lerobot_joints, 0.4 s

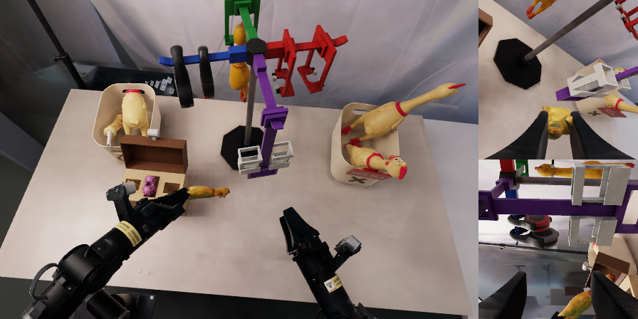R joints 78 52 -20 69 -53 34, 212 -93 322, 86 51 0, 1 -1 -100, 50. L joints -32 50 -41 -7 23 -47, 245 145 312, 77 -47 -43, -3 -70 71, 19. Camera 53 10 902, 44 2 -90, 9 -100 2
{"right_j1.pos": 78.2, "right_j2.pos": 52.3, "right_j3.pos": -20.2, "right_j4.pos": 68.7, "right_j5.pos": -53.4, "right_j6.pos": 34.0, "right_grip.pos": 50, "left_j1.pos": -31.9, "left_j2.pos": 50.4, "left_j3.pos": -40.5, "left_j4.pos": -7.1, "left_j5.pos": 22.8, "left_j6.pos": -46.6, "left_grip.pos": 19}

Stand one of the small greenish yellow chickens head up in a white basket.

{"right_j1.pos": 78.2, "right_j2.pos": 52.3, "right_j3.pos": -20.2, "right_j4.pos": 68.7, "right_j5.pos": -53.4, "right_j6.pos": 34.0, "right_grip.pos": 51, "left_j1.pos": -41.9, "left_j2.pos": 52.4, "left_j3.pos": -31.7, "left_j4.pos": -5.2, "left_j5.pos": -2.9, "left_j6.pos": -67.7, "left_grip.pos": 0}
